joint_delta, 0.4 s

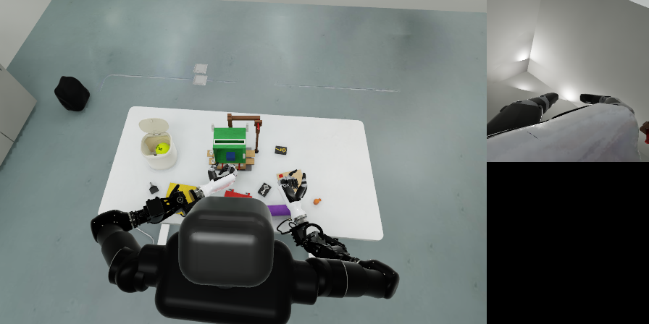R joints 8 -41 30 108 89 41 -2, 399 -243 120, 86 -46 23, 51 79 -35, 27, tips -25 135 201, -32 179 214, -39 127 163, -60 130 156, -82 134 150. L joints -33 28 -26 -99 -132 -6 2, 435 53 89, 94 3 -34, -3 -99 -16, 55, tips 27 104 189, 28 193 198, 37 127 148, 58 132 141, 79 136 135. Camera -81 -48 1099, 47 2 -88, 4 -100 -1

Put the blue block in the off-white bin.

R469510531500482486499504t500500500i500499500r500500500 L529460463502455497481499t500500500
